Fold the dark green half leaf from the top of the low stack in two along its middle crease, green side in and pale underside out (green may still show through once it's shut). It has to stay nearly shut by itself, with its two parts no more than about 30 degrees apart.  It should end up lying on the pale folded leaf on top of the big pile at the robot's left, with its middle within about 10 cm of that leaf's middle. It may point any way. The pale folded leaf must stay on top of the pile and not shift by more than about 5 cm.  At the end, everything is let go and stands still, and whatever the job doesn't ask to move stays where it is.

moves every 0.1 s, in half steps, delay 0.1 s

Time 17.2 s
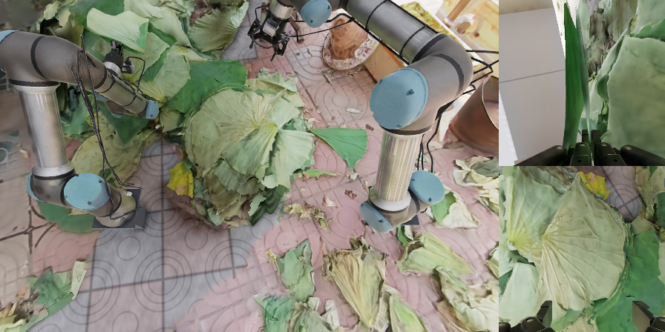C565 R508686453469595497413473542087 L351707498496512599479597487006

L474556514
L487538508
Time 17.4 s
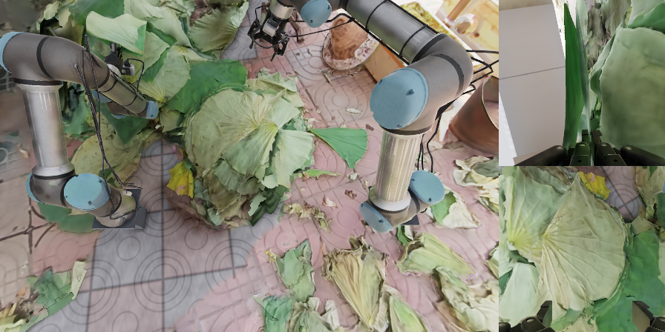C565 R508686453469595497413473542087 L347713500494513599480597487006

L492520503
L496510503
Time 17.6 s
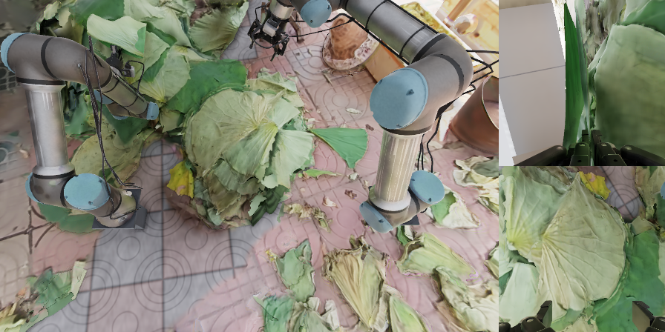C565 R508686453469595497413473542087 L347715500494513599480597486006

L498504500
hold
